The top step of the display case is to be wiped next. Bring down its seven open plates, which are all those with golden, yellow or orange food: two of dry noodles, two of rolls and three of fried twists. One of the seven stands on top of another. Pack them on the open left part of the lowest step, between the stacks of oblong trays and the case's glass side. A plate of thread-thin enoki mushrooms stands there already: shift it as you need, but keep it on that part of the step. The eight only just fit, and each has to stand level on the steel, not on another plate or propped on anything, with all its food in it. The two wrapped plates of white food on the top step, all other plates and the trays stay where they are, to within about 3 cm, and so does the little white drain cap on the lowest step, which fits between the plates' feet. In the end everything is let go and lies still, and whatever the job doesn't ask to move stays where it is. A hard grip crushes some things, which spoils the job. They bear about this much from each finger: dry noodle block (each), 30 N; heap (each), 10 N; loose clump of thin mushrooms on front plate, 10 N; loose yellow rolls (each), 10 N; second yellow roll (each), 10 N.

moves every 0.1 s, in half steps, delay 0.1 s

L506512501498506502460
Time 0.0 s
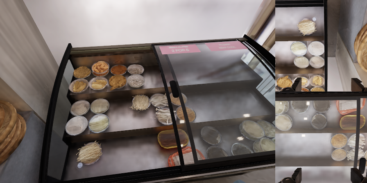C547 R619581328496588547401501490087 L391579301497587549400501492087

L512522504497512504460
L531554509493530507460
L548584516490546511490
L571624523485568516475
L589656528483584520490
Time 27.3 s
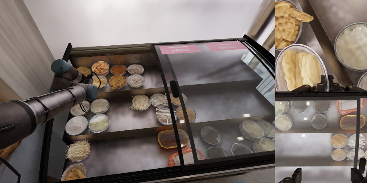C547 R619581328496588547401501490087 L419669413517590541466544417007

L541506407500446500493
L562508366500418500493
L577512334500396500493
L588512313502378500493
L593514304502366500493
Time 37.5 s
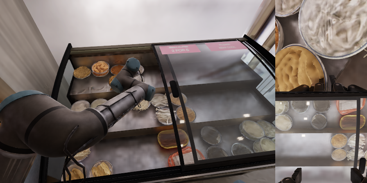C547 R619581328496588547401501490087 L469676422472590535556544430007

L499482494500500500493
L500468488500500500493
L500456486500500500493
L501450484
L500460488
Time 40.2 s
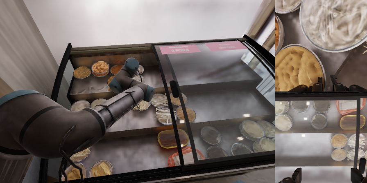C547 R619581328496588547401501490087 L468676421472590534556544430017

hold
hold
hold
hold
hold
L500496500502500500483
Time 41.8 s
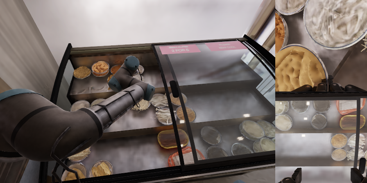C547 R619581328496588547401501490087 L468670419472589535556545430005

L500494498
hold
hold
hold
hold
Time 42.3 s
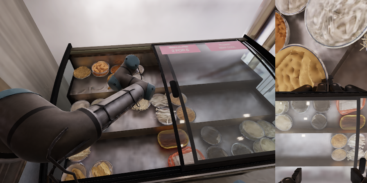C547 R619581328496588547401501490087 L468669418472589535556545430005

L500502490500496500495
L498504475500492500495
L496508437500478500495
L493510402500468500495
L488514354500450500495
L484518319500438500495
L478520292500428500495
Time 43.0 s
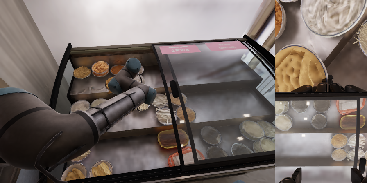C547 R619581328496588547401501490087 L467670405467590530567544440005

L474522275500422500495
L468522266500418502495
L464522262500416502495
L461524261500414502495
L459524261500414502495
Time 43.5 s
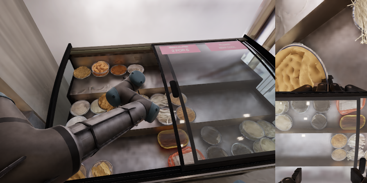C547 R619581328496588547401501490087 L464673375459590516584544468005

L454530264500414502495
L451536268500416502495
L451560294500422500495
L452584318500430500495
L460616370500446500495
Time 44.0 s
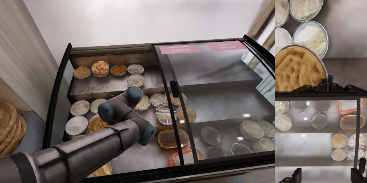C547 R619581328496588547401501490087 L457680338456590495589544511005

L469642416500460500495
L477654464500476502495
L484660498500486502495
L487652520500492502495
L488646535
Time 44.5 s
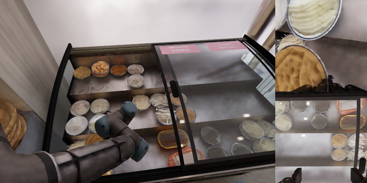C547 R619581328496588547401501490087 L453698329457590488586544525005

L490632535
L493624531
L495610521
L496600514
L495580505
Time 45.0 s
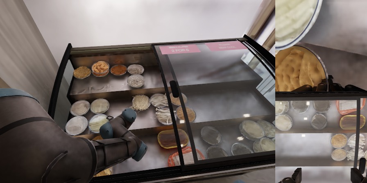C547 R619581328496588547401501490087 L453719334457589487586545526005

L496562501
L496542499
L498526500
L498514500
L498508500
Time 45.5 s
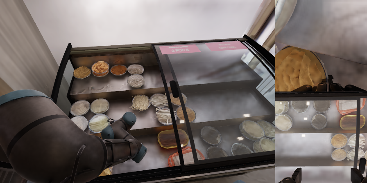C547 R619581328496588547401501490087 L452726334457589487586545526005

L498506500
L498504500
L498504500
hold
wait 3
L498500498500500500514
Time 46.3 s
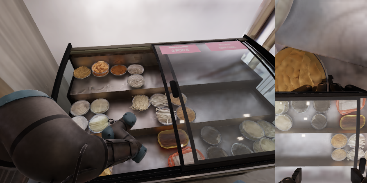C547 R619581328496588547401501490087 L452727335457589487586545526005

L500500498500500500506
L506488501500500500506
L512474502500500500506
L519434497500506500495
L527396496500510500500
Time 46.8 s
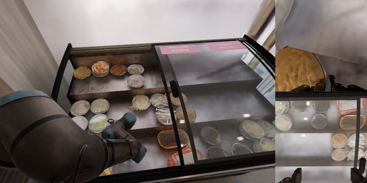C547 R619581328496588547401501490087 L453726335457589487586545526011

L520348491502524500500
L510310485502538502500
L497286508502552502500
L487274532503564505500
L475288579503572505500
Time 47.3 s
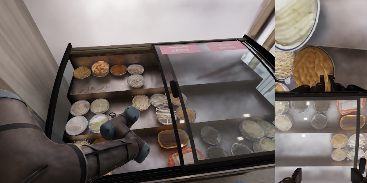C547 R619581328496588547401501490087 L455704334455589494588545514011

L469306621503576505500
L462338662503576505500
L459364694503574505500
L458390716503572505500
L458408728505568505500
